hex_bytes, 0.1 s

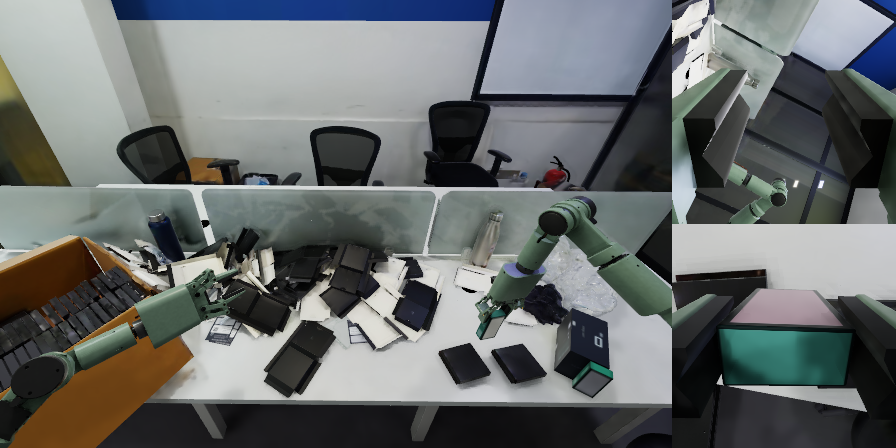R 426 656 499, -2 100 9, 98 0 20, 46. L -240 516 487, 72 8 69, -27 -89 38, 35. Base. Camera 821, 0 58 82, 100 0 0

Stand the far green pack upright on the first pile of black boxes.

7C172D8388077DC7C06F6800800800800800800853800800800
